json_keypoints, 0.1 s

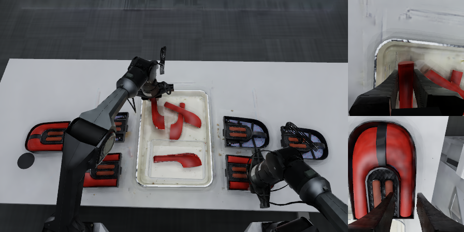R 144 -226 89, -3 7 -100, -100 -1 2, 31. L 463 86 56, 14 -4 -99, 8 -100 5, 20. Camera 1 -2 856, 43 1 -90, 0 -100 -2
{"right": {"points": [147.4, -234.4, 209.1, 169.9, -226.2, 88.8, 119.0, -226.8, 90.1]}, "left": {"points": [446.4, 90.0, 175.0, 464.8, 65.5, 57.2, 461.4, 105.6, 55.2]}}

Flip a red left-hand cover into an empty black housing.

{"right": {"points": [147.5, -234.4, 209.5, 172.6, -226.4, 89.1, 116.3, -226.9, 90.5]}, "left": {"points": [439.0, 90.2, 180.8, 457.5, 72.2, 63.2, 456.6, 92.2, 61.7]}}
